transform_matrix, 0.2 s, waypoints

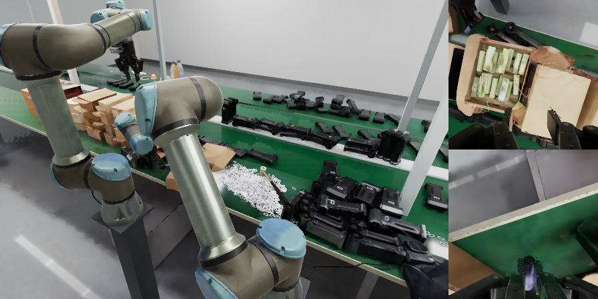R 288 366 40, 44 -8 -90, 33 94 8, 13. L 410 609 392, 8 1 -100, -26 97 -1, 44. Camera -440 -410 710, 75 45 -49, 51 -86 0
right matrix: -0.835 0.332 0.439 0.288 0.333 0.940 -0.078 0.366 -0.438 0.081 -0.895 0.040; gripper: 0.013
left matrix: -0.962 -0.258 0.084 0.410 -0.258 0.966 0.015 0.609 -0.085 -0.007 -0.996 0.392; gripper: 0.044

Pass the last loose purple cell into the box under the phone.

right matrix: -0.851 0.188 0.490 0.284 0.223 0.975 0.014 0.350 -0.475 0.121 -0.872 0.082; gripper: 0.000
